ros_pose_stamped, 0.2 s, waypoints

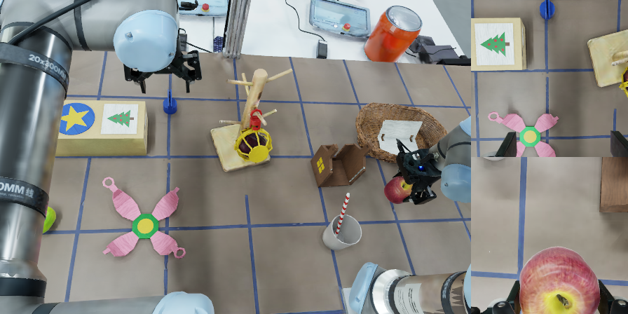R 370 -442 128, 0 0 -100, 100 7 0, 71. L 494 232 386, 5 -5 -100, 2 -100 5, 88. Camera 1 199 954, 49 -16 -86, -8 -99 14
right_pose: {position: {x: 0.3703, y: -0.4416, z: 0.1276}, orientation: {x: -0.681, y: -0.732, z: -0.003, w: 0.001}}
right_gripper: {position: 0.0705}
left_pose: {position: {x: 0.4939, y: 0.2321, z: 0.3862}, orientation: {x: 0.999, y: 0.013, z: 0.025, w: 0.024}}
left_gripper: {position: 0.0876}

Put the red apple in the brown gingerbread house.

right_pose: {position: {x: 0.3801, y: -0.3374, z: 0.1575}, orientation: {x: -0.681, y: -0.732, z: -0.002, w: 0.000}}
right_gripper: {position: 0.0310}
